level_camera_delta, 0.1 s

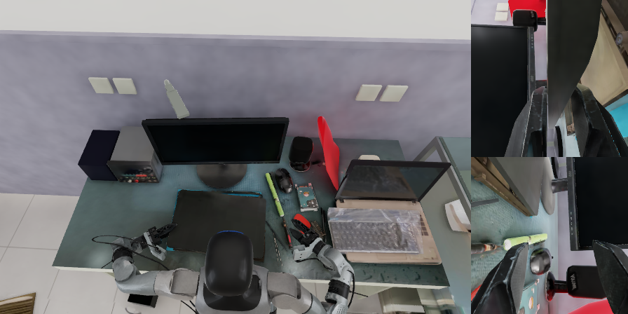R 200 978 363, -65 19 74, 2 -96 27, 50. L -242 1026 377, 86 10 50, -7 100 -6, 15. Camera 1087, -1 83 56, 100 1 0

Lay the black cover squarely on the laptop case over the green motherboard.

R500500500 L498496505501498501485
